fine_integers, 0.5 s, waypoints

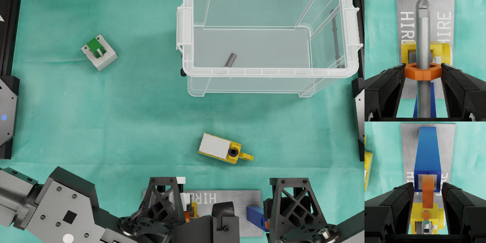R -204 -143 174, 1 1 -100, -100 -1 -1, 26. L -204 -1 144, 0 -36 -93, -100 -1 0, 34. Camera -132 2 687, 19 1 -98, 1 -100 -1
-20382,-14295,17446,-22286,21990,-4,2558,-20389,-57,14369,20272,-20111,3812,3408

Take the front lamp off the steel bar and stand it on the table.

-15168,-18181,21376,-21237,22158,1813,5249,-20424,-638,14981,20268,-20036,3882,2322
